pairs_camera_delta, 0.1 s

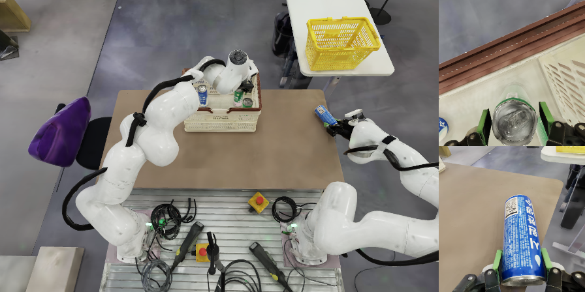R 586 -124 1238, -36 -44 82, 90 -40 18, 54. L 103 -287 1231, 10 15 98, 96 23 -13, 70. Camera 1088, -2 -45 -90

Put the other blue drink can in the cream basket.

R: position x=+0 y=-1 z=-3 rotation rx=-0.1 ry=+0.0 rz=+0.0 grip=-40 | L: position x=+0 y=+0 z=-2 rotation rx=-0.1 ry=+0.0 rz=+0.0 grip=+1
